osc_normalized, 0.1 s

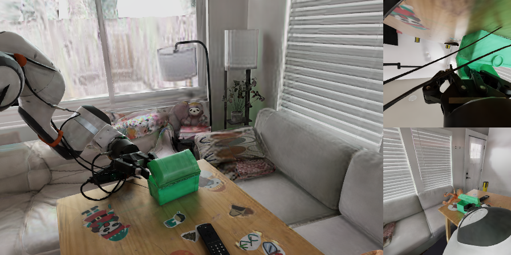R 536 118 94, 25 -96 -10, 95 26 -19, 41. Camera 322 -491 467, 46 81 -36, 87 -50 -3

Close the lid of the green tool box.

[-0.004, 0.044, -0.015, 0.076, 0.006, 0.002, 0.09]
